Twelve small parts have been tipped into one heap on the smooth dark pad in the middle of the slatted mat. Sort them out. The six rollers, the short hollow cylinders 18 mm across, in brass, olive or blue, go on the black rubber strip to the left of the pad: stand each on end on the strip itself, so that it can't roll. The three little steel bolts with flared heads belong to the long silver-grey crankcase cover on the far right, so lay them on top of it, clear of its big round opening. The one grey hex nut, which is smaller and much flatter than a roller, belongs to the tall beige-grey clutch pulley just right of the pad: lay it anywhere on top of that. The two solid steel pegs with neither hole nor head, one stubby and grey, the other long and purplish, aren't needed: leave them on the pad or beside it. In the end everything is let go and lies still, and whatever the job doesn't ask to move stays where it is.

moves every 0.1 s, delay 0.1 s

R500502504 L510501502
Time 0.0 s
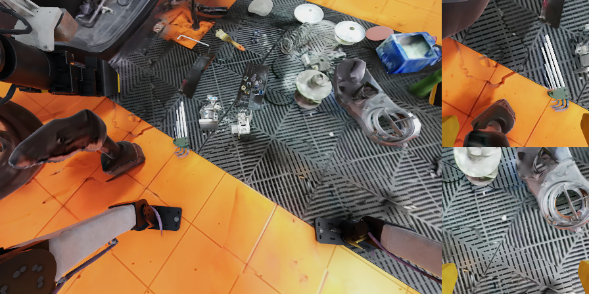C572 R607567295502590544600499497095 L429566308500589545600502496094

R501504507 L520503504
R501506512 L533505506
R502509515 L538506507
R502510516500502500500 L535506507500496500500
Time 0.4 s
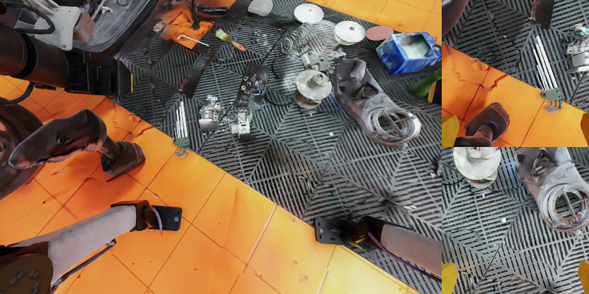C572 R608568297502590544600499497095 L438567309502589545600502491094

R501510516 L534506509500494500500
R500509516 L533508511500494500500
R500510517 L536509512500494500500
R500508513 L523506509500494500500
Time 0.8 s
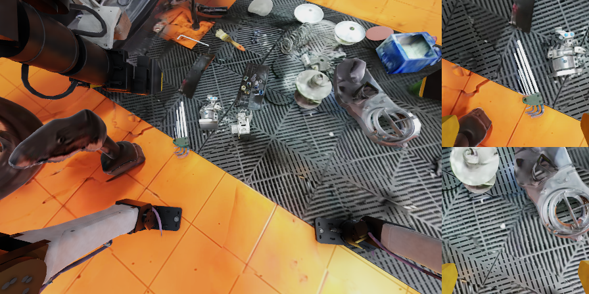C572 R608570301503590544600499496095 L452569312503589545599502489094

R499509513499501500460 L520506515501495500460
R499509514500501500460 L520506522502498500460
R499510516500501500460 L527507529502501500460
R500508512500501500467 L523503523503501500475
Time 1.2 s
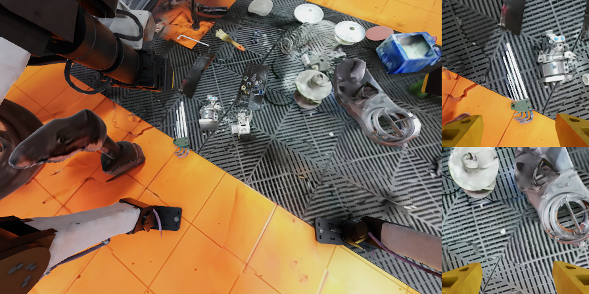C572 R608572305503590544600499496050 L460573316502590543599502490050

R499509513500502500477 L521502525504502499485
R499510513500502500493 L521503527505503499500
R498512516 L526506533505505499500
R499510512 L521505526504504499500
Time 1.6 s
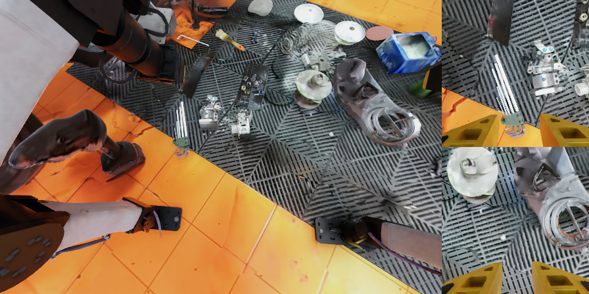C572 R608575309503589545600499494023 L468576323504590544599502486031

R499510513 L522507525503505499500
R499510513 L525506526504507499500
R498512515 L532509530504509498500
R498511512 L526507523503507498500
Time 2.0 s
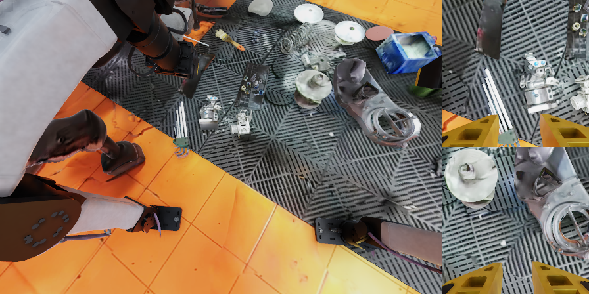C572 R609577313503589545600499494023 L474581330506589544598502482031

R498511512499501500500 L526509522503507498500
R498511513 L528509523504508498500
R497513515500502500500 L534512528504509498500
R498511511 L527510522503508498500
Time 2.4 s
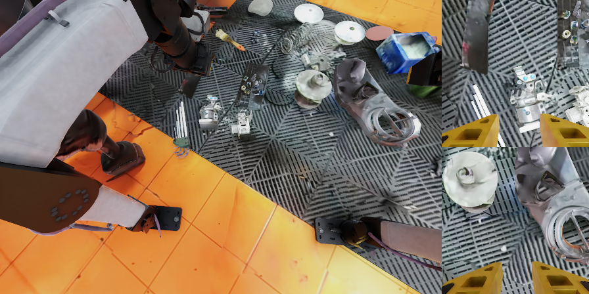C572 R608580317503589545600499494023 L482586337510589545597502475031

R498511511 L527512520503508498500
R498511512 L528512520504508498500
R497514515 L535515523504509498500
R497513512 L529512519503507498500
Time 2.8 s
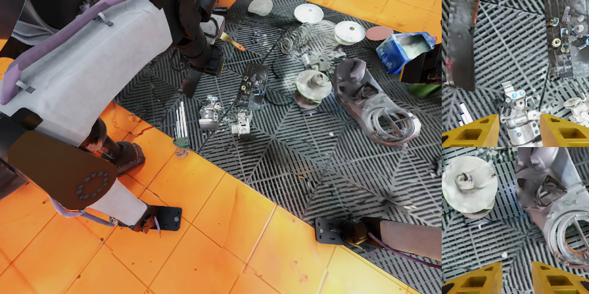C572 R608582320504589545600499493023 L490592343513588545595502469031

R497513512499501500500 L529515518503507498500
R497512512 L529515517503508498500
R497514514500502500500 L534518521504509498500
R497512511 L529514516503508498500
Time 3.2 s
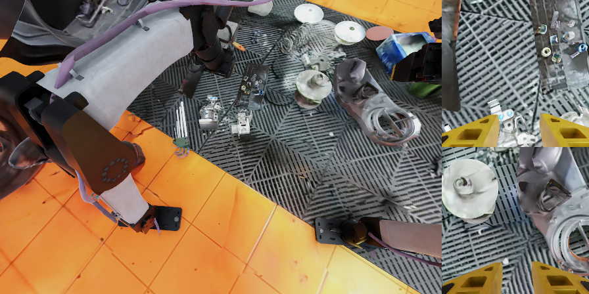C572 R607585323504589545600500492023 L498598347517588545593502462031

R497513511 L529517514503508498500
R497513512 L530517514503508498500
R496515514 L535521517504509497500
R497514510 L529516514503507498500
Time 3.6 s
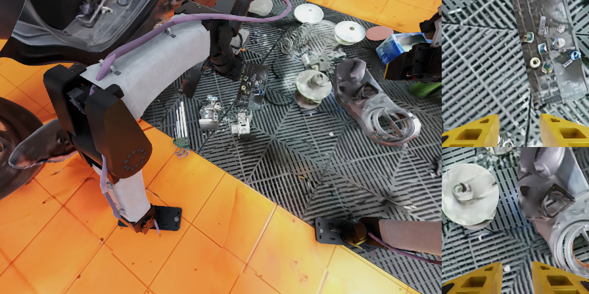C572 R607588327504589546600500491023 L506606351520587544590502456031

R497514509499501500500 L527517511503507498500
R497512508 L524513510503507498500
R496511509 L525512511504506497500
R496512508500501500500 L524513510503506497500
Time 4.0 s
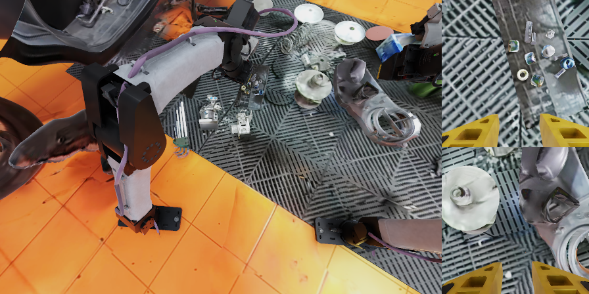C572 R606591329504589546600500491023 L513612353523587544587502451031

R497511507 L521512508502506498500
R498509505 L516507507502504498500
R498507505 L514504506502504498500
R497508504 L512503505502503498500
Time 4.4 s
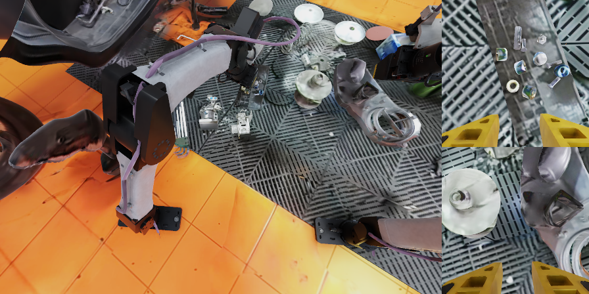C572 R606592331504589546600500490023 L517617355525586544585501448031

R497508504 L513504505502504498500
R497509504 L513506505501504499500
R497509503 L513507504501504499500
R497509503 L513507504501504499500
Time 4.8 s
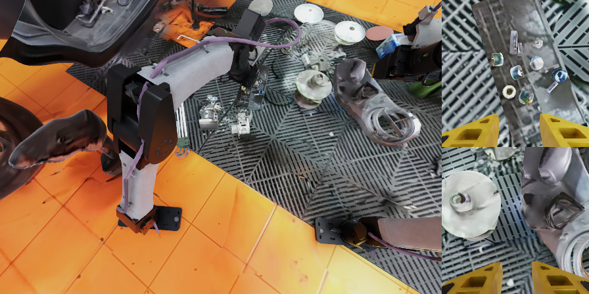C572 R606593332504588547600500490023 L519618356527586544584501446031

R497508502 L510505502501503499500
R498507502 L508503503
R498507501 L507501503
R498507501 L506501503
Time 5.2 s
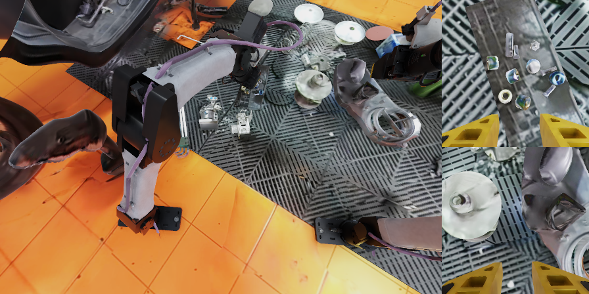C572 R606594333504588547600500490023 L520619356527585544584502445031

R498506501 L506502502
R498506501 L506502502
R498506501 L506502502
R498506500 L506502502
R498506500 L505502502
R498505500 L505501501
R499505500 L504500501
R499505500 L504500501
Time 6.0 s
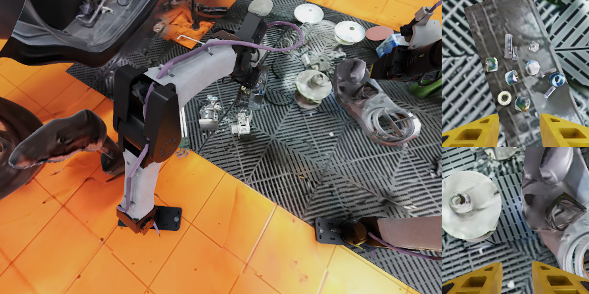C572 R605594333504588546600500490023 L521620356528585544583502445031

R499504500 L504500501
R499505500 L504500501
R499505500 L504500501
R499505500 L504500501
R499505500 L504500501
R499504500 L504500501
R499504500 L504500501
R499502500 L504500501
L503500501
L502501501
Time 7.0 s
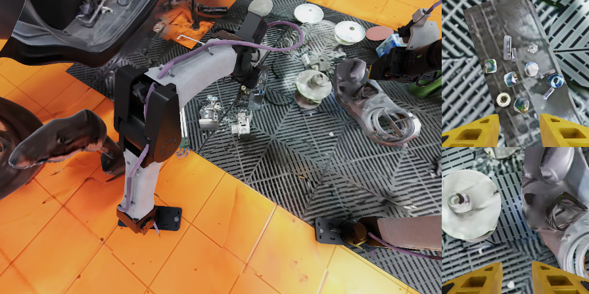C572 R605595333505589546600500490023 L521620356528585544583501444031

hold
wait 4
L503500499501497501500
L505501499502494502500
L510502497504489503500
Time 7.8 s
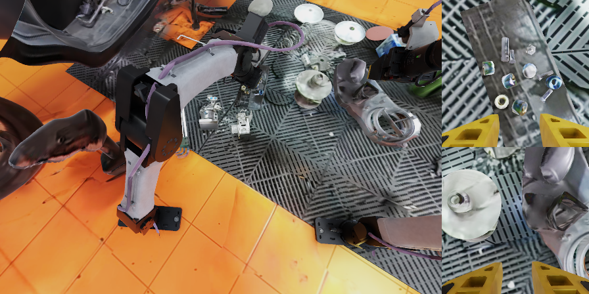C572 R605595333505589546599500490023 L522620356529585545583501444031

L512502496506484505500
L512503496508479505500
L510502497510476505500
L506506501510477504504
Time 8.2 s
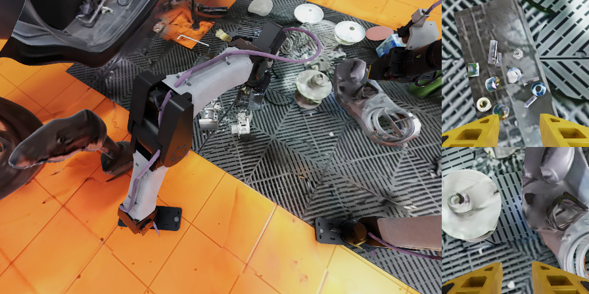C572 R605595333505589546599500490023 L529621353521583551588507452031

L502508505510480503500
L499510508509483502500
L497508508508485502500
L495505509506488501500
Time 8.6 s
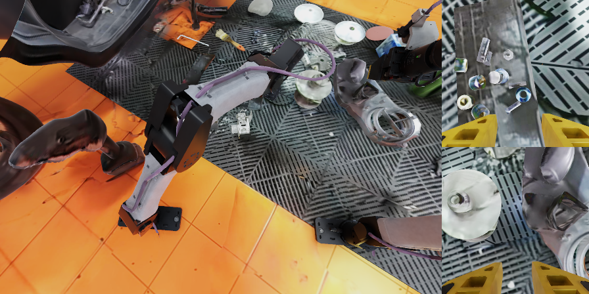C572 R605595333505589546599500490023 L534625351511580559593513465034

L495503509505491500500
L495502508504493500500
L497504508503495501500
L497506507502495501500
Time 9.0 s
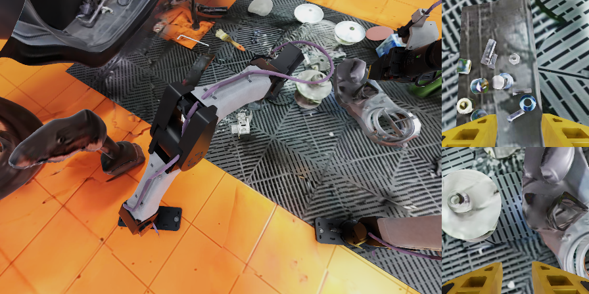C572 R605595333505589546599500490023 L534627353508578562595514471034

L497506505502496501500
L494504503502496502500
L494500503502496501500
L494501502501496502500
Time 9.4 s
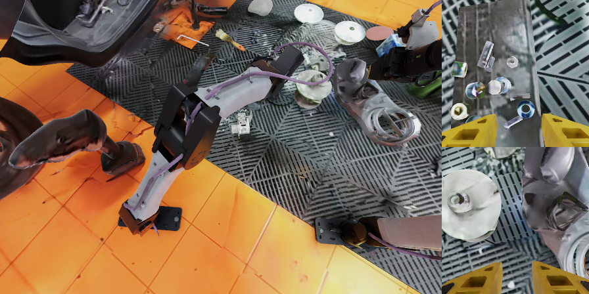C572 R605595333505589546599500490023 L535628354508577563595513472034

L494501501501497502500
L493501501501497502500
L493501501501497502500
L493501501501497502500
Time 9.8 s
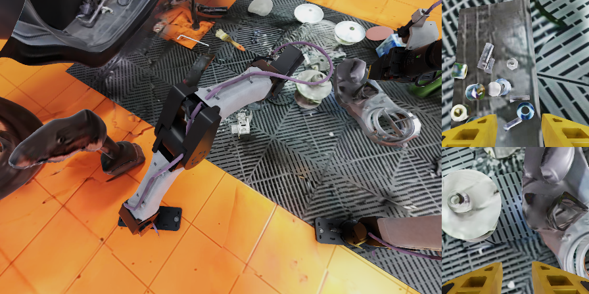C572 R605595333505589546599500490023 L535628355508577563595513472034

L493501501501497502500
L493501501501497502500
L493501501501497502500
L493502500501497502500
L494502500500497501500
L495502499
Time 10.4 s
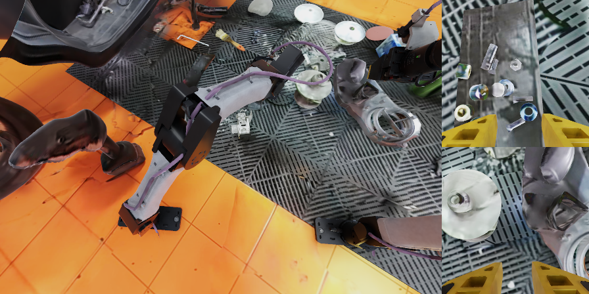C572 R605595333505589546599500490023 L534628355506576564595514474034

L496502499
L496503498
L497503498
L497503498
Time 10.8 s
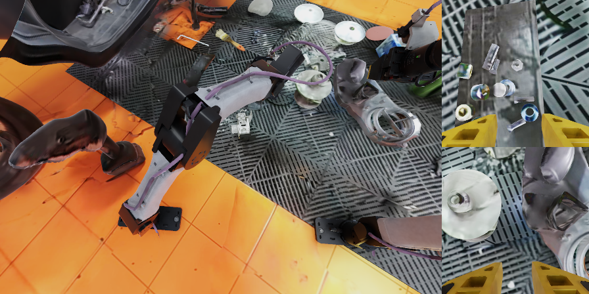C572 R605595333505589546599500490023 L534628355506576564596514475034

L496503498
L497502498
L496503498
L497502498
L497503498
L497503498
L497503498
L497503498
L499510500
L501516501
L502520502
L504521502
L505516503
L506508503
